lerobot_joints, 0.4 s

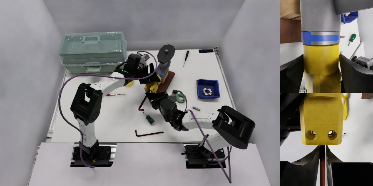R joints 55 84 27 42 33 88, 285 -9 151, 92 34 -21, -13 -25 -96, 10. L joints -32 110 80 -8 30 -36, 372 -48 152, 32 -78 -54, -33 -62 71, 63. Camera -167 25 946, 50 2 -87, -1 -100 -2
{"right_j1.pos": 54.7, "right_j2.pos": 84.0, "right_j3.pos": 27.3, "right_j4.pos": 42.0, "right_j5.pos": 33.2, "right_j6.pos": 87.9, "right_grip.pos": 12, "left_j1.pos": -32.3, "left_j2.pos": 109.6, "left_j3.pos": 80.3, "left_j4.pos": -8.4, "left_j5.pos": 29.7, "left_j6.pos": -36.2, "left_grip.pos": 78}

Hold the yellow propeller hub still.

{"right_j1.pos": 54.7, "right_j2.pos": 84.0, "right_j3.pos": 27.3, "right_j4.pos": 42.0, "right_j5.pos": 33.2, "right_j6.pos": 87.9, "right_grip.pos": 0, "left_j1.pos": -27.0, "left_j2.pos": 112.7, "left_j3.pos": 68.0, "left_j4.pos": 19.1, "left_j5.pos": 47.4, "left_j6.pos": -56.5, "left_grip.pos": 70}
